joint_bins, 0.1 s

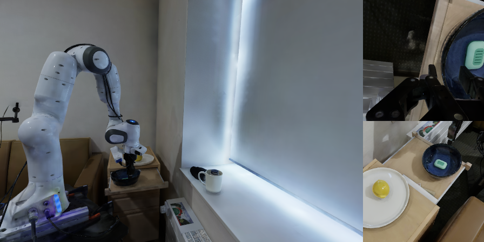R joints -26 17 30 -153 40 173 -14, 416 33 99, 10 23 -97, 40 88 25, 39. Camera -225 -830 568, 79 59 -13, 60 -80 2

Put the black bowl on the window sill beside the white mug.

128 133 129 129 129 133 126 109
